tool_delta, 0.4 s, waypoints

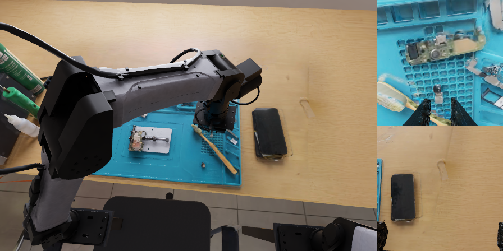R 361 248 214, 2 88 47, 100 2 -7, 94. L 56 526 243, 3 100 2, 98 -2 -21, 20. Camera 557, -3 90 44, 100 3 0

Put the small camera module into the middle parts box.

R500500500 L496496525505496499499
